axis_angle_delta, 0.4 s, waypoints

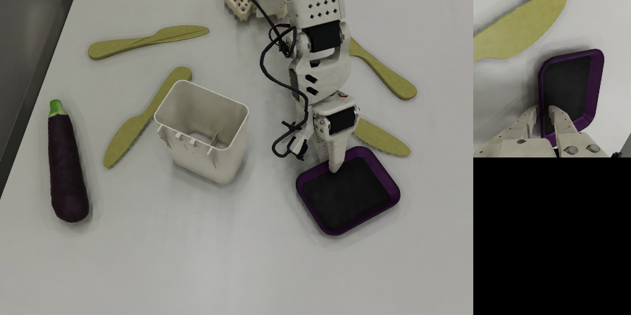R 269 77 22, 55 15 -82, 74 36 57, 9. Camera 479 -40 495, -43 0 -90, 2 100 -1

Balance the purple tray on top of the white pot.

position: 0.1 0.1 1.2; rotation: -0.41 0.64 0.65 0.2; gripper: 0.0
